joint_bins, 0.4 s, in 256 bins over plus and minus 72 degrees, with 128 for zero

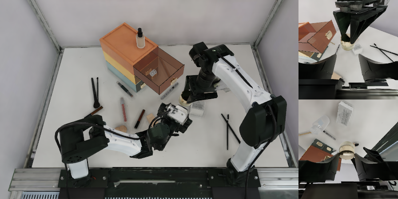R joints 23 100 94 -81 -2 107, 295 -135 190, 4 6 -100, -99 -10 -5, 55. L joints -73 104 43 56 -42 6, 241 -89 160, 85 -52 -5, -52 -84 -15, 79. Camera -173 7 949, 51 3 -86, 0 -100 -3

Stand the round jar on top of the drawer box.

128 128 128 128 128 128 121 135 138 142 125 135 128 237
